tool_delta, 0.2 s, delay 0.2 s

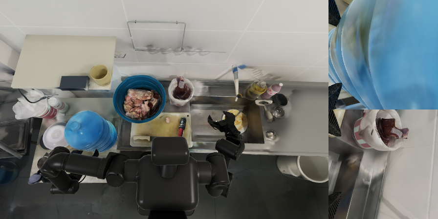R 344 1138 329, -22 58 78, 96 -1 28, 95. L -552 1304 98, 0 73 69, 100 -1 1, 95. Camera 1506, 0 96 29, 100 0 0

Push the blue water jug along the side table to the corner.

L515500497500501500500
